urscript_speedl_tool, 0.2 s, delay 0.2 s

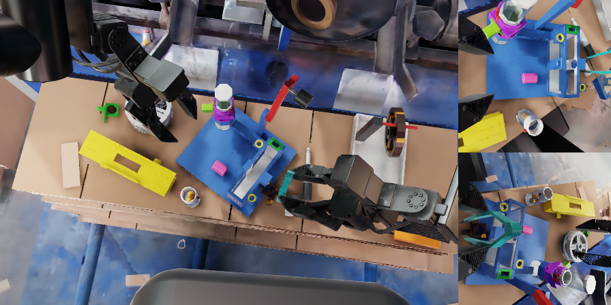R 113 725 118, -64 72 27, 41 3 91, 43. L -93 734 242, 37 88 -29, -61 -1 -79, 54. Camera 773, 0 97 25, 100 0 0

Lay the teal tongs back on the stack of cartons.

speedl(in_tool([-0.009, 0.007, 0.015, 0.00, 0.00, 0.00]), a=5) # right
rq_move(154) # right
speedl(in_tool([0.000, 0.000, 0.000, -0.01, 0.00, 0.01]), a=5) # left
rq_move(121) # left
